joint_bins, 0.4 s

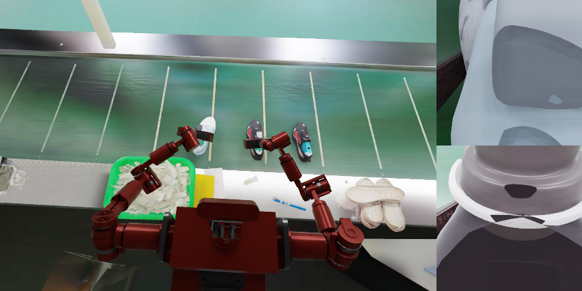R joints 151 -89 -125 -68 20 91 26, 566 -162 49, 53 6 -85, 12 -99 1, 77. L joints -134 -95 145 -80 -20 87 -47, 564 129 68, 40 -18 -90, -21 -97 10, 77. Camera -109 26 1298, 46 1 -89, 5 -100 1

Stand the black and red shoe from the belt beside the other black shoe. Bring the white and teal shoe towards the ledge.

120 166 142 116 150 122 102 98 127 65 145 196 168 120 55 96
